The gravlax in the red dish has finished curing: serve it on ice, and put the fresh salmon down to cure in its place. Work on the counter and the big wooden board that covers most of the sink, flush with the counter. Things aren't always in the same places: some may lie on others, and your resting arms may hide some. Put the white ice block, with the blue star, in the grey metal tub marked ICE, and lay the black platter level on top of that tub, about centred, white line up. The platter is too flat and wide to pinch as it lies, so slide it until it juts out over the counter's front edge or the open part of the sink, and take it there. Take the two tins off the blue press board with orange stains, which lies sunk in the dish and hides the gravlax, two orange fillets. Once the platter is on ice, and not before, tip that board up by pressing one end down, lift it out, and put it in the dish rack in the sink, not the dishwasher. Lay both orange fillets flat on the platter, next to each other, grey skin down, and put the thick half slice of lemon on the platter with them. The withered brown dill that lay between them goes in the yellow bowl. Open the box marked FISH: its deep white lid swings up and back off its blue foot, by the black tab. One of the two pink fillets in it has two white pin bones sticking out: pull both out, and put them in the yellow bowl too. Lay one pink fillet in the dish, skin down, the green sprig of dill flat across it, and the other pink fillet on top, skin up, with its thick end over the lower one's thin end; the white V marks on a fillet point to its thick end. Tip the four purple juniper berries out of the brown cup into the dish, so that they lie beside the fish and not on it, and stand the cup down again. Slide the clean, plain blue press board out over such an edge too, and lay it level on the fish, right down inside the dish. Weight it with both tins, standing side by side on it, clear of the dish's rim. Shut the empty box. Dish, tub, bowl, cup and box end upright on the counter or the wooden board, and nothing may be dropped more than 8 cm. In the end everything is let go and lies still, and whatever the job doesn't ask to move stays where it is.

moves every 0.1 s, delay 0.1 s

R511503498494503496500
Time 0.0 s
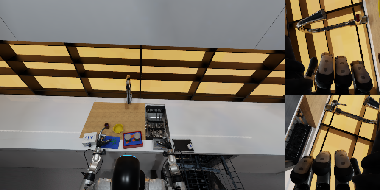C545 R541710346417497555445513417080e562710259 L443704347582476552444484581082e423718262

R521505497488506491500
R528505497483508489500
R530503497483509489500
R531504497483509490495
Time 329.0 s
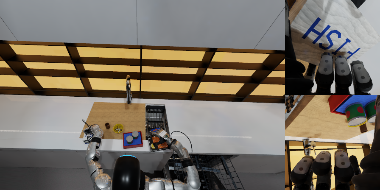C545 R528699339438578510545545423075e572683273 L405728357516598489415519549077e429691306

L510497492501503500500
L509497491
L508497490
L507498494
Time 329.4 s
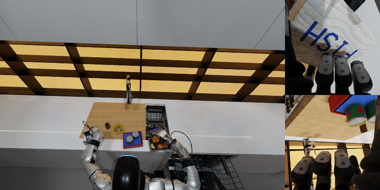C545 R528699339438578510545545423075e572683273 L407727353515598490415518550077e425691302

L506498498
L504488505
L503478509
L502465509
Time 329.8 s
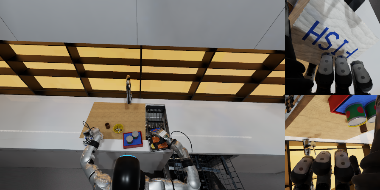C545 R528699339438578510545545423075e572683273 L408725353516598490416519550077e424690302

L502459504
L502456501
L502455500
L501472500
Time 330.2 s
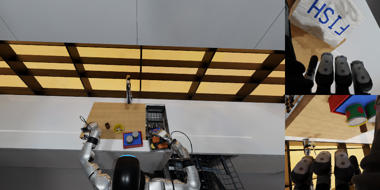C545 R528699339438578510545545423075e572683273 L408709355516598491416518551077e425683303

L501488500
L501497500
L502497501
L503497502
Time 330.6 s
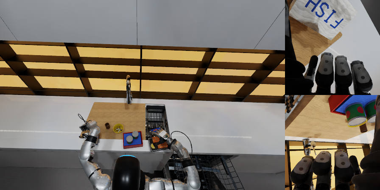C545 R528699339438578510545545423075e572683273 L407706354516598490416519550077e425680304

L503496502
L503496502
L503497502
L503496502
L503496502
L503496502
L503496502
L503496502
L503496502
L502496502
L502498502
L502498502
L502498502
L503498502
L503497502
L502498502
L502498502
L502498502
L503498502
L503498502
L503498502
L502498502
L502498502
L502498501
L502498501
L502498501
L502498501
L502498501
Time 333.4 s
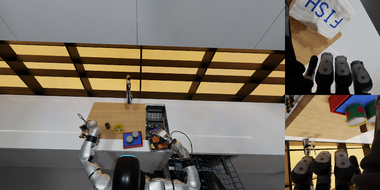C545 R528699339438578510545545423075e572683273 L407706355516598490416519550077e425680304

L501499501
hold
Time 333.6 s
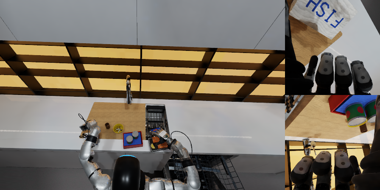C545 R528699339438578510545545423075e572683273 L408706355515598490416518551077e425680304

done
